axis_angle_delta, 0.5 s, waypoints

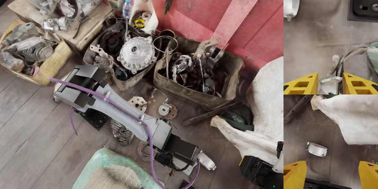R 187 -304 268, 43 9 -90, 21 -98 0, 56. L 70 -117 105, -2 -40 -92, -100 -5 5, 25. Camera -9 -28 772, 30 24 -92, 62 -78 0

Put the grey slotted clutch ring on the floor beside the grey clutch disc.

right position: 0.0 0.0 0.0; rotation: 0.79 -0.16 0.59 0.3; gripper: 5.7
left position: 1.2 -1.6 0.5; rotation: -0.80 -0.45 0.40 6.3; gripper: 0.0
